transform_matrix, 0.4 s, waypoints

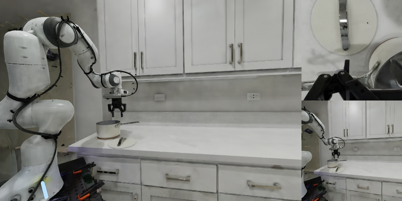R 434 215 189, 1 0 -100, -67 74 -1, 66. Camera 58 -678 342, 62 78 -4, 78 -62 -2
matrix: -0.744 -0.668 0.010 0.434 -0.668 0.744 0.001 0.215 -0.009 -0.006 -1.000 0.189; gripper: 0.066

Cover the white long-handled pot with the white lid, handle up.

matrix: -0.719 -0.694 0.034 0.431 -0.694 0.719 0.027 0.164 -0.043 -0.004 -0.999 0.161
